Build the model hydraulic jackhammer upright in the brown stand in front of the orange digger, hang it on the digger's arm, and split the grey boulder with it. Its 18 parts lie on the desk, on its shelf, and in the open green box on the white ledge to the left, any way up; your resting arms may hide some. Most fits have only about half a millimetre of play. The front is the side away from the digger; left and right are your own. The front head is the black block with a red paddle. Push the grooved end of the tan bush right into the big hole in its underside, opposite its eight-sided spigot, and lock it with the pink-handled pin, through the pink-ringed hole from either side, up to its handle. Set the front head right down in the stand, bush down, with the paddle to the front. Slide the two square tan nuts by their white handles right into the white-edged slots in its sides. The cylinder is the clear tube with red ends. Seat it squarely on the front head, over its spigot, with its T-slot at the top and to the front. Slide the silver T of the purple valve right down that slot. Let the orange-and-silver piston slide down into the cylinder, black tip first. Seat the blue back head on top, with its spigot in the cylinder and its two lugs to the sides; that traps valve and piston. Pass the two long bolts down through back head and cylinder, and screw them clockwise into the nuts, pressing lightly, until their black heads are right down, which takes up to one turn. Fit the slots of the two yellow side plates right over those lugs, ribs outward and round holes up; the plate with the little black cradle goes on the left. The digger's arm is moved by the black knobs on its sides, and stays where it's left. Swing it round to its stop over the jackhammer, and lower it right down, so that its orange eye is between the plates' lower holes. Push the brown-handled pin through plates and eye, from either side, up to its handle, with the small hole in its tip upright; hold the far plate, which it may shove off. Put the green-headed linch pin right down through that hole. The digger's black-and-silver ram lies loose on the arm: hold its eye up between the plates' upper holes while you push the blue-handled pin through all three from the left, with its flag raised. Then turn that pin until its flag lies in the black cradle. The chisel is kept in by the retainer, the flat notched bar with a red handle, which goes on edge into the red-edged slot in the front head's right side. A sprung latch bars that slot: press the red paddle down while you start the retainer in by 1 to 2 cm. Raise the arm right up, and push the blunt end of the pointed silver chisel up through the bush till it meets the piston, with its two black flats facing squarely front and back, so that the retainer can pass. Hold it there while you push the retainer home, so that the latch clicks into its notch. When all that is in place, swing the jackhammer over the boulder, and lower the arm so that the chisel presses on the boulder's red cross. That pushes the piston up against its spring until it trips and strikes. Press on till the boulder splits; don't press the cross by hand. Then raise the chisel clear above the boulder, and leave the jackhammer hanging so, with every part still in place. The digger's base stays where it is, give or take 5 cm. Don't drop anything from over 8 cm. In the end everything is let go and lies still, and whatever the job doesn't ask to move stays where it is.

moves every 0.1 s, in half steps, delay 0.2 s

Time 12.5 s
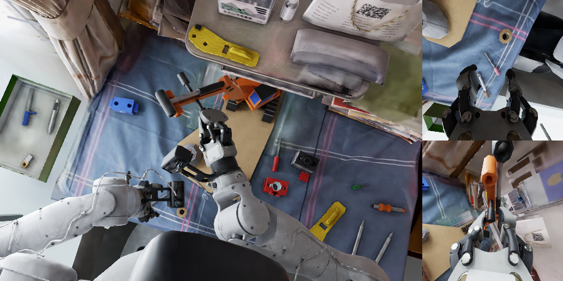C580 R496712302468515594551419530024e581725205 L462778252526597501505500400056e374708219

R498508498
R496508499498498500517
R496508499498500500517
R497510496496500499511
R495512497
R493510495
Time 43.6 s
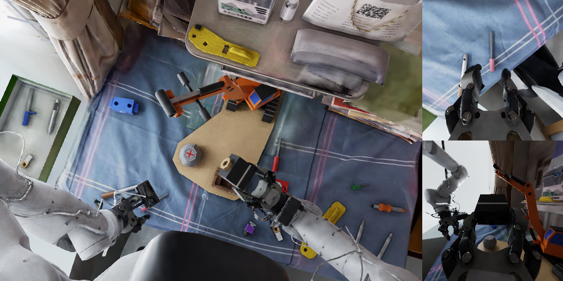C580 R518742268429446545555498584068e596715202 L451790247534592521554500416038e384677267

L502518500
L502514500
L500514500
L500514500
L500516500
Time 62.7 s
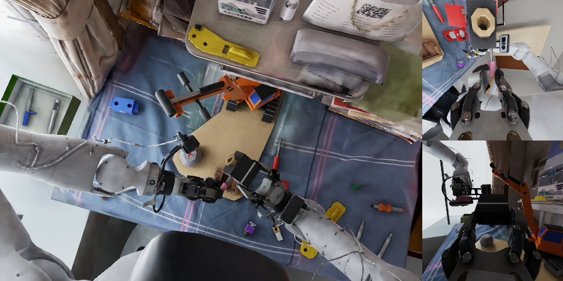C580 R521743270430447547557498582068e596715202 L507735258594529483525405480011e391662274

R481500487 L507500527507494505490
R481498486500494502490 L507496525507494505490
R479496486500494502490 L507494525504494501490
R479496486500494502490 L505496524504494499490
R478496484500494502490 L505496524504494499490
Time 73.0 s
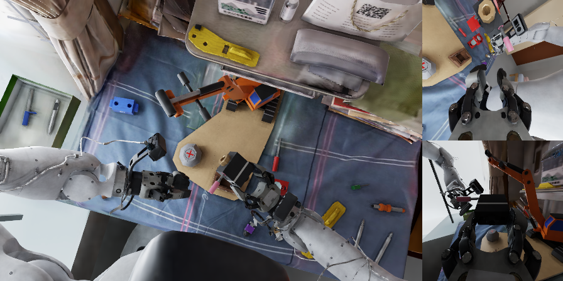C580 R517743270428462558559513580068e601711194 L487745260595531490518425437020e377664263

R488492502466506493490 L485542507535506499494
R488492502466506493490 L485542507535506499500
R486492503466508493490 L485542507535506499495
R486490503466508493490 L485540507535506499500
R486488503466506493490 L485540507536506499500
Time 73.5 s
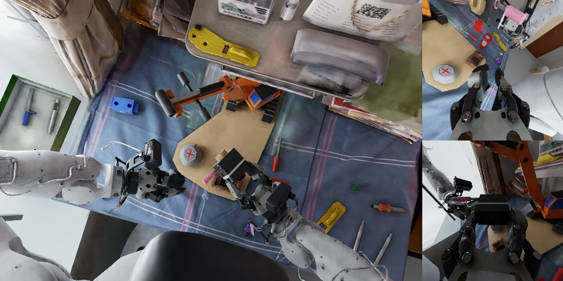C580 R515744271431490572566532568068e608703188 L483755262595532496513449415011e379669264

R489486504466506493490 L485542507536506499500
R487486505468506494490 L485542505535506499492
R487486505468506494490 L485542505535506499492
R487488505466506493490 L491550506535506499500
R485486507468506492490 L497558505533506500500
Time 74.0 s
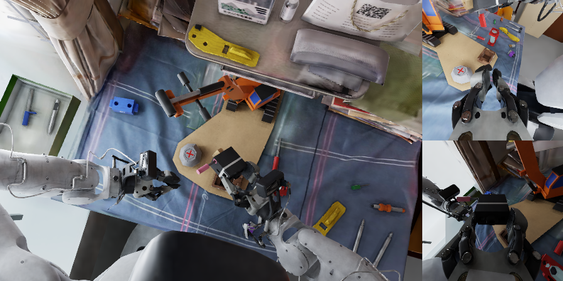C580 R512745272437520575574546549068e611698186 L479765264595532501508480402001e382675266

R485486507468506492490 L513556502520506500500
R483486507468506492490 L522554500508504500500
R483486506470504492490 L531550500
R483488506470504492490 L531548500
R486494503469504490490 L520528498
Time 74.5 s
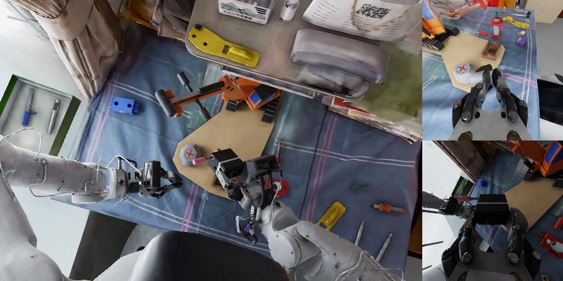C580 R511745273446550567581552527068e611697192 L481778266595531504504500400000e390685269

R486498503471504487490 L508510498
R487504498470502484490
R491508498470502484490
R493512495474502481490
R494518493473500479490e481396616
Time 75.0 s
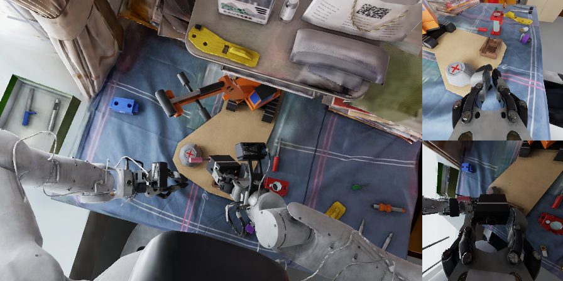C580 R509748272457575550588546507068e606696206 L484783266595531504504500400000e394690269

R502526491474496475490
R511530496478496470490
R508534490478496470490e437394592
R508534488478496470490
R510534488476496470490
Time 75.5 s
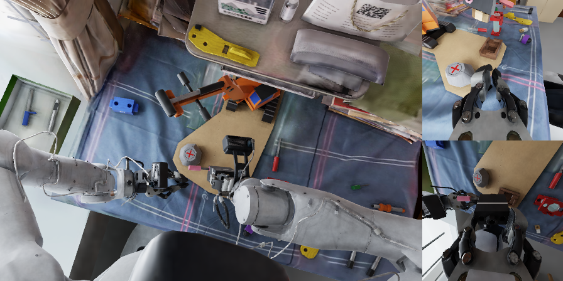C580 R508756267473593526596529496068e598677230 L484783266595531504504500400000e394690269

R507536484474496473490
R506536489481496477490
R505532493486498482490e433468534
R503528493487498486490e442472526
R504520499494498489490
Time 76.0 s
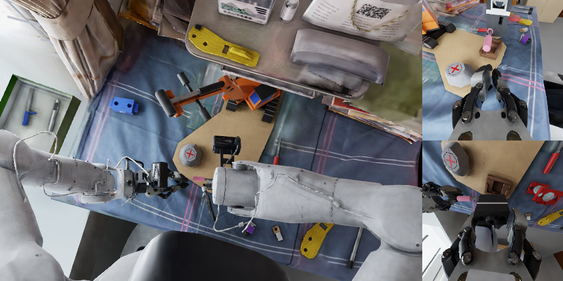C580 R509765263494600505600507495068e581663245 L484783266595531504504500400000e394690269

R502518502
R500516498e471478508
R500516498e465468509
R505514505
R505516505
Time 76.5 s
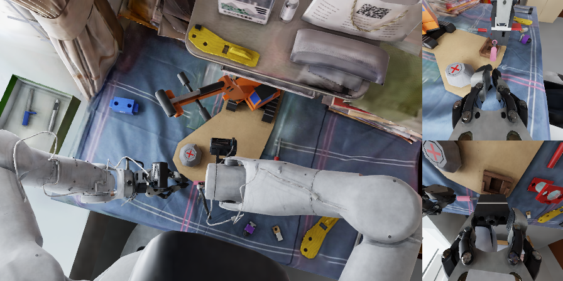C580 R509770261499600500600501495068e571659248 L484783266595531504504500400000e394690269

R500514502e473480506
R498508500e475478505
R505500505
R503500504
hold
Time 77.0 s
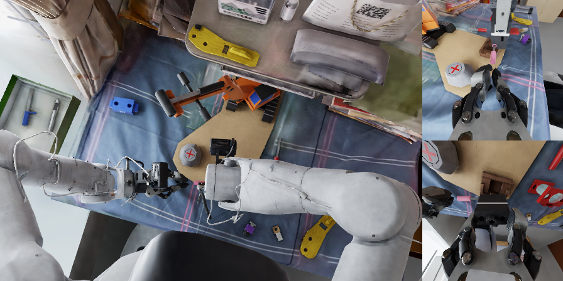C580 R509772262499600500600501495068e566655250 L484783266595531504504500400000e394690269

hold
R500506500498500500490
R500512498
R499512496e476484503
R499510496e470478504
R502508502
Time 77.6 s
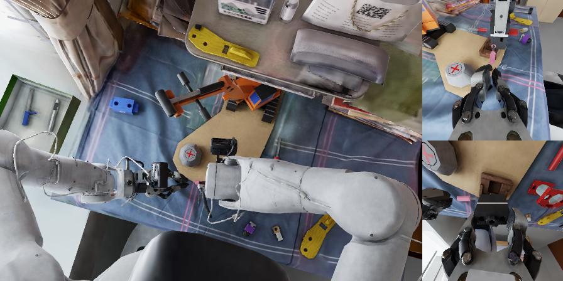C580 R509774262499600499600501495068e565655250 L484783266595531504504500400000e394690269

R502508502
R502510502
R502508502e482490502
R502508502e482490502
R502508502
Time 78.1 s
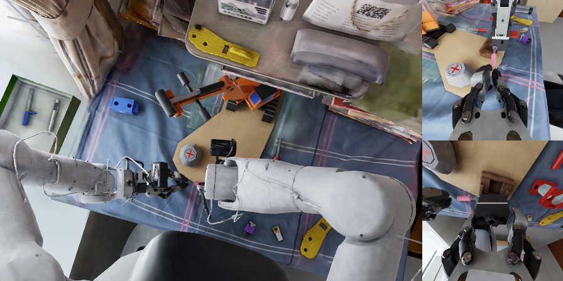C580 R509775261499600499600501495068e562653250 L484783266595531504504500400000e394690269

R502508502
R502508500
R502508500
R502508502
R502508502
R502508500
R502508500
R502508502
R502508502
R502508500
R502508500 L512500498
R502508502 L520500496500498498500
R502508502 L517500494
R502508500 L511500496
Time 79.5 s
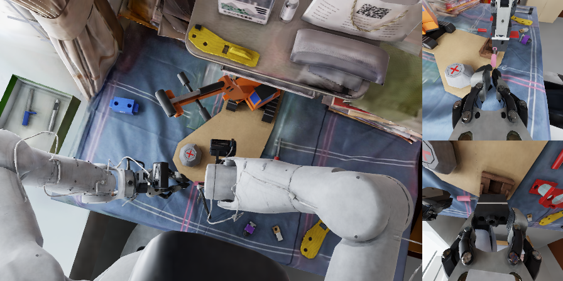C580 R509775261499600499600500495068e560652250 L485783266595531504504500400000e395691270

R502508500 L512500500
R502508502 L514500499
R502508502 L514500499
R502508500 L512500498
R502508500 L512500498
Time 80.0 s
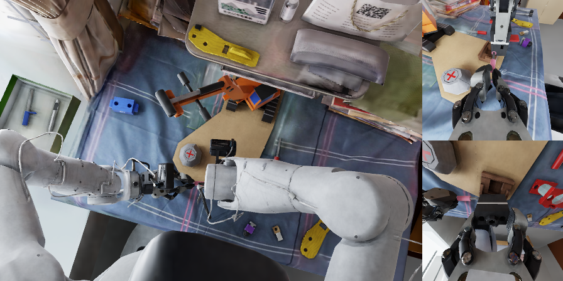C580 R509775261499600499600500495068e560652250 L489783265595530504505500400000e396692270

R502508502 L508500498
R502508502
R502508500
R502508500
R502508502
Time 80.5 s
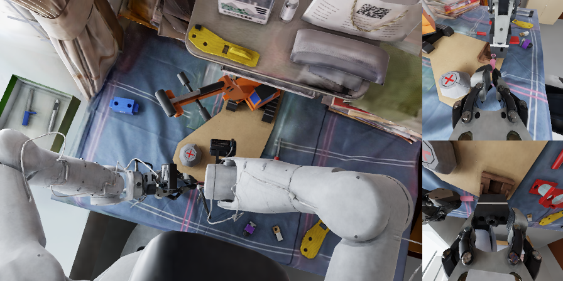C580 R509775261499600499600500495068e560652250 L490783265595530504505500400000e398692270

R502508502
R502508500
R502508500
R502508502
R502508502
R502508500
R502508500
R502508500
R502508502 L506500501
R502508500 L512500500
R502508500 L512498500
R502508500 L512500498
R502508500 L512500500
R502508502 L512500500
R502508500 L510500498
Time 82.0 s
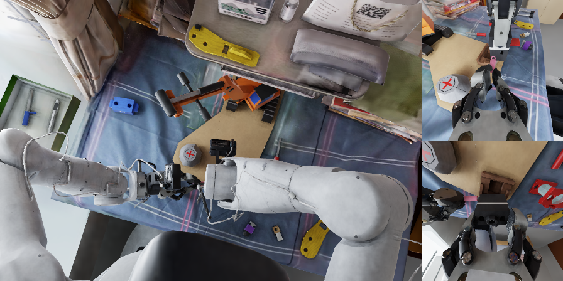C580 R509775261499600499600500495068e560652250 L493783265595530504505500400000e399693271

R502508500 L504500499
R502508500
R502508500
R502508500
R502508500
R502508500
R502508500
R502508500
R502508500
R502508500
R502508500
R502508500
R502508500
R502508500 L504500499
R502508500 L508500498
R502508500 L508500498
R502508500 L508498498
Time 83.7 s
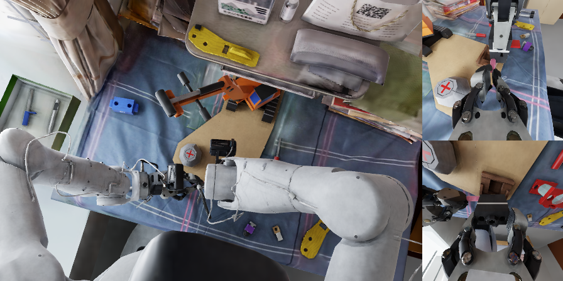C580 R509775261499600499600500495068e560652250 L494783265595530505505500400000e399693271

R502508500 L506498499
R502508500 L506498499
R502508500 L506498499
R502508500 L506498499
R502508500 L506498499
R502508500 L506498499
R502508500 L506496499
R502508500 L506496499
R502508500 L506496499
R502508500 L506496499
R502508500 L506496499
R502508500 L477488498500504498500
R502508500 L449480498
R502508500 L452490504
R503488505500504502490 L448496506507512507500
R504466509500510502490e496460491 L436494509514526507500
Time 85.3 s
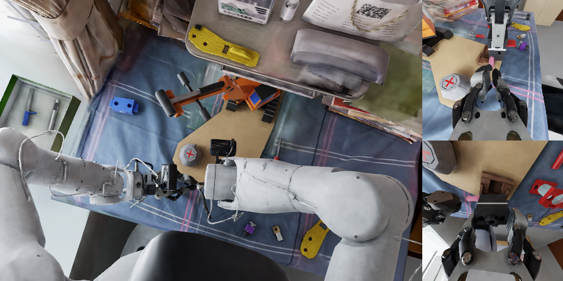C580 R509775261499600499600501495068e560651250 L490781264596529503503499400000e397690271

R504462509500510500490e490456490 L440496518512520508500
R506476521502518500490 L440498518512520508500
R509490525500530500490 L431496514514526507500
R507494523500524500490 L442500518512518508500
R501520516500516500490e485508505 L444498517512520508500
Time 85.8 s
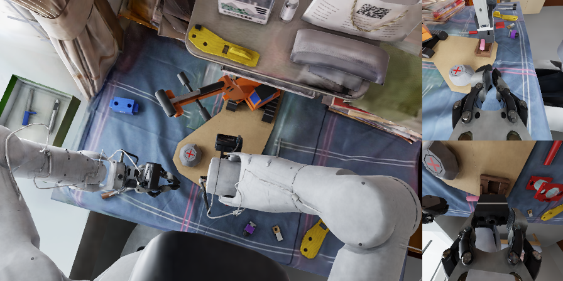C580 R511769264499600499598501482068e559646249 L476779264593534487483507402000e393683272

R501546514500514502490e478526511 L433494513514528507500
R506542509500510500490 L443498520512518508500
R504518501 L444498517512518508500
R498504500 L433496511514528507500
L444498517512520508500
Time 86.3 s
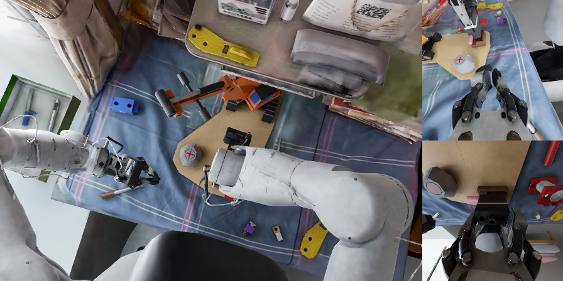C580 R512775268499600500595501469068e558650250 L462778266587541472464515408000e391676273

L444498517512520508500
Re488492500 L431494512514526507500
Re486492501 L444498517511518506500
L446496517511520506500
L433496511514528509500
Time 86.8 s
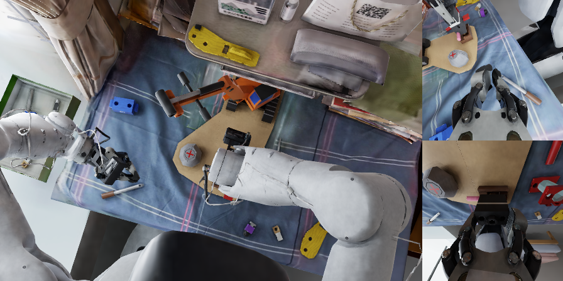C580 R511775268498600500595502469068e557650250 L448777268577549459444521420000e391671274

L446496517512520508500
L446496517511520506500
L433496511514526507500
L445496513511520506500
L446494515511520506500
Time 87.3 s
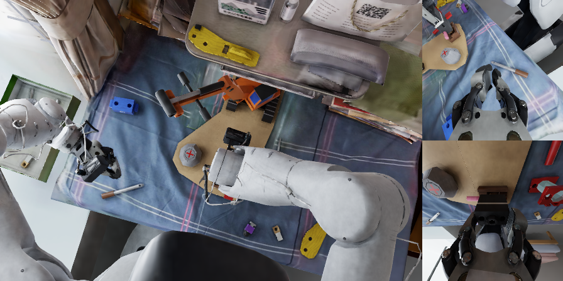C580 R511775268498600500595501469068e557649250 L433776270564557449427524436000e392667275

L433494513514528507500
L446496515511520506500
L448496515511520506500
L431494512514526509500
L445494513510520508500
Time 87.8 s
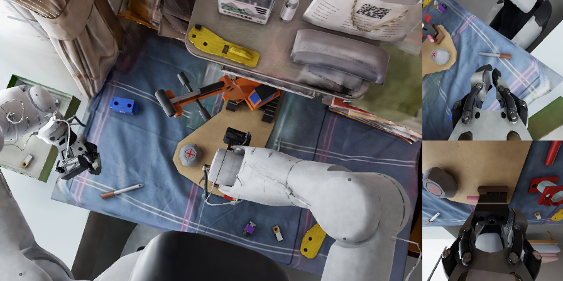C580 R511775268498600500595501469068e557649250 L420775272550565443415526454000e393663275

L448494515511520506500
L433494513514528507500
L445494513511520506500
L447494513511520506500
L433494513514526507500
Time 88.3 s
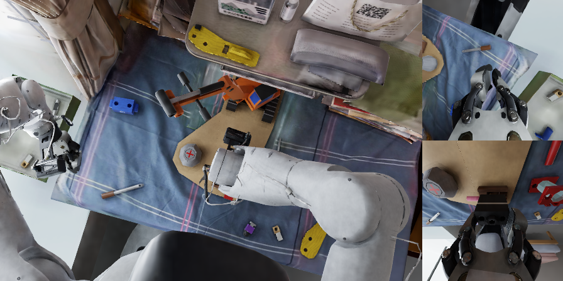C580 R511775268498600500595501469068e557649250 L405774274533573440406524476000e394659276

L447494513509520506500
L447494513509520506500
L433494513514528507500e493480493
L447494511511520506500e490482492
L451494510511518504500
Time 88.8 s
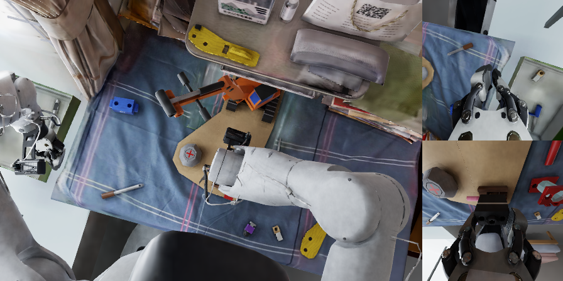C580 R511775268498600500595501469068e557649250 L391773277516580442402519499000e394655276

L435494511513526505500
L449494508509520506500
L451506510509520506500
L440520514514528507500
L453516509509520506500
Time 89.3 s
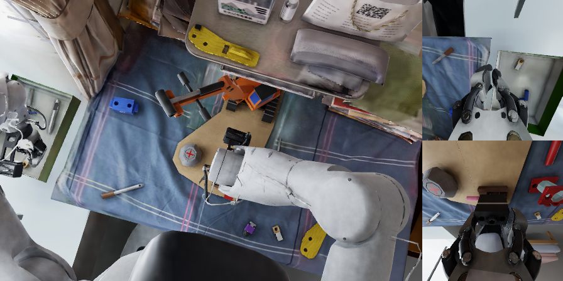C580 R511775268498600500595501469068e557649250 L377773280501586448403514521000e393651275

L464530505507516505514
L462548512509520504508
L459552510507520505505
L477530507505512503500
L485528505505508503529
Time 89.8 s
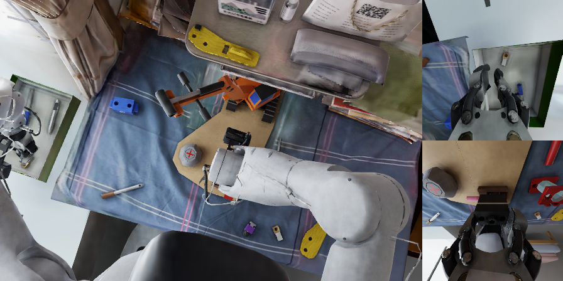C580 R511775268498600500595501469068e557649250 L366781283487590458409506540007e394655276

L485532507505510503530
L483532506502510502520
L485526505502508502500
L489520504502506502500
L491516504502504502500
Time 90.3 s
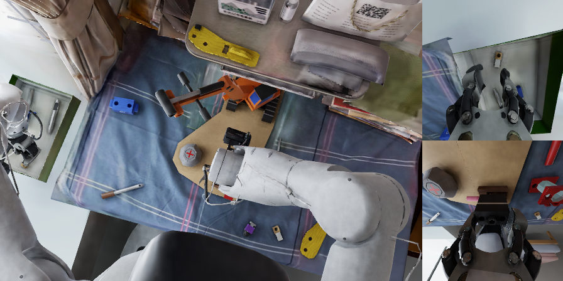C580 R511775268498600500595501469068e557649250 L362788285482591462412503548035e396661277

L491514506502504502500
L493514504502504502500
L493514504502504502500
L493514504502504502500
L495508503
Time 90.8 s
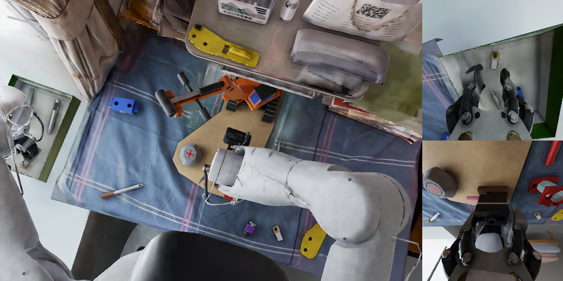C580 R511775268498600500595501469068e557649250 L360792286479591465414501552035e397665277

L496502501
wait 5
R499502496
R499504494
R499508494
R499510496
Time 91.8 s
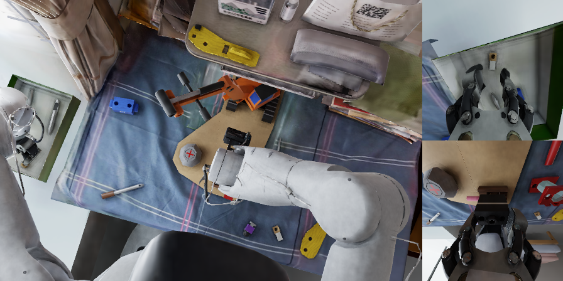C580 R511775268498600500595501469068e557649250 L359794286478591466415500553035e397666277

R500514498
R500516500
R500514498
R500512500
R502518498
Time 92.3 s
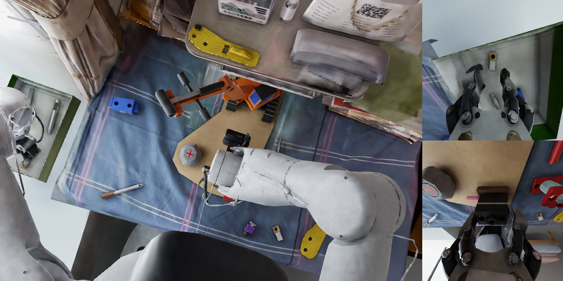C580 R511778268498600500595501469068e556651251 L359794286478591466415500553035e397666277

R501518496
R501512494
R499506494
R498506492
R498506492
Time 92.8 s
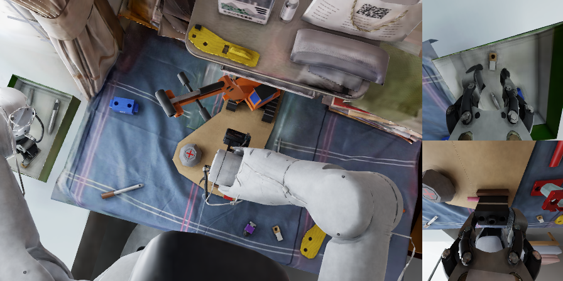C580 R511780269499600500595502469068e556652251 L359794286478591466415500553035e397666277

R498506492
R499506494
R499506494
R498506492
R498506492
R498506492
R499506494
R499506494
R498506492
R498506492500500500516
R498506492500500500516
R499506494500498500513
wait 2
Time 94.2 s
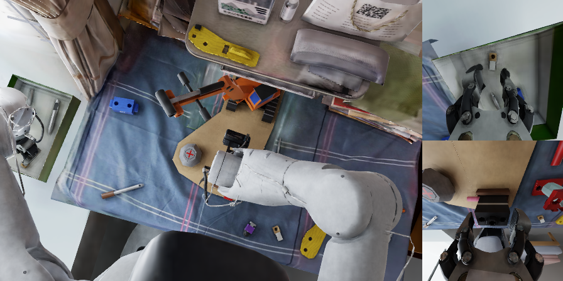C580 R511780268498600501595502469080e556652251 L359794286478591466415500553035e397666277

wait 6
R500470498
R500440498
R516438487506492501500
R534452469513484502500
R537468462510484500500
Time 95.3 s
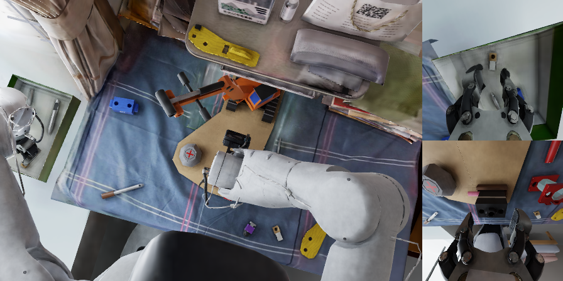C580 R512774267499600501596502471081e557648250 L359794286478591466415500553035e397666277

R543478459510482500500
R548484454514480499500
R552488447512480498500
R551496447512478500500
R553504449514478499500
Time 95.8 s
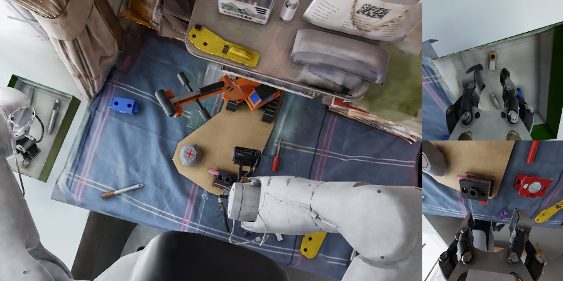C580 R522768256497599512599504488081e564638245 L359794286478591466415500553035e397666277

R552508445512480500500
R549520447510480500500
R549532449510482498500
R548540445510482498500e517550515
R531528461506488499500e516538509
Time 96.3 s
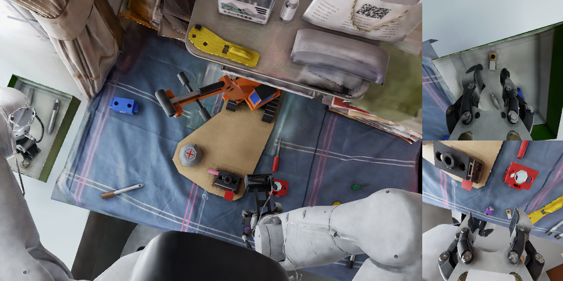C580 R533770245493597524599505509081e569638243 L359794286478591466415500553035e397666277

R531532461504490499477
R534540465510486500477
R542548453508486498485
R530536465504490497500
R525530473504490497477
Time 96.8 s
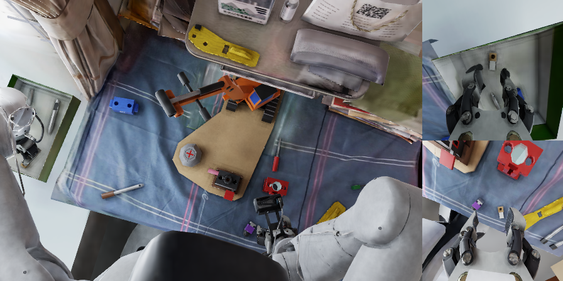C580 R541778235489594532597503523061e572650247 L359794286478591466415500553035e397666277

R522528479506490499477
R524528477504492499485
R519522482504494499500
R516518487504496499500
R512514489502496500500
